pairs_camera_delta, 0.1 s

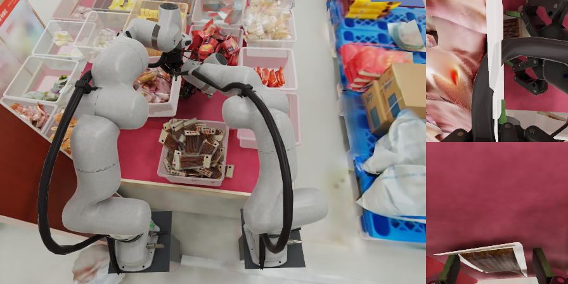R -164 -272 1364, -59 28 76, -17 87 -45, 81. L -184 -309 1202, -7 55 83, 100 9 3, 7. Camera 1181, 0 -45 -89

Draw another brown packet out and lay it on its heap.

R: position x=+0 y=-1 z=-1 rotation rx=+0.3 ry=+0.1 rz=+0.1 grip=+1 | L: position x=+0 y=+0 z=+0 grip=-7
